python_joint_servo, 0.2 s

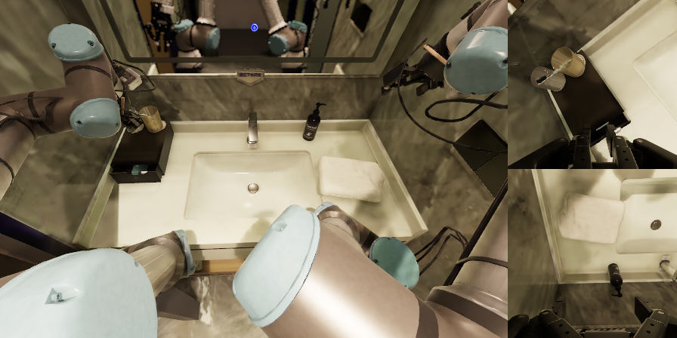R joints 44 -128 111 -95 -71 -40, 369 -405 426, 48 -2 -88, 3 100 0, 88. L joints -72 -66 -124 -59 94 -126, 417 358 281, 32 18 -93, -51 -79 -34, 24. Camera -113 4 751, 60 -5 -80, -5 -100 2
right.servo_j([0.770, -2.225, 1.931, -1.656, -1.234, -0.704])
right.gripper.move(0.088)
left.servo_j([-1.248, -1.144, -2.172, -1.022, 1.645, -2.200])
left.gripper.move(0.024)

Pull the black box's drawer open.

left.servo_j([-1.216, -1.281, -2.238, -0.903, 1.753, -1.793])
